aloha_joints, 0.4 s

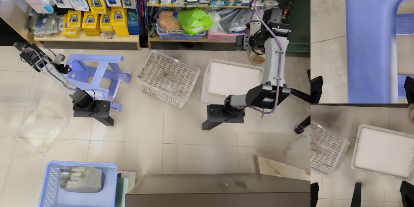R joints -8 74 83 -76 -5 -11, 276 -423 729, 41 3 -91, 7 -100 0, 90. L joints 52 159 98 -23 23 62, 342 721 282, 37 -17 -91, -22 -97 9, 89. Camera -284 -1 1507, 29 2 -96, 4 -100 -1
[0.899, 2.772, 1.718, -0.406, 0.409, 1.080, 0.99, -0.144, 1.294, 1.455, -1.320, -0.092, -0.190, 1.00]

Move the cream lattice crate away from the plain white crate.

[0.948, 2.578, 1.599, -0.513, 0.425, 1.204, 1.00, -0.036, 1.357, 1.312, -1.141, -0.058, -0.241, 1.00]
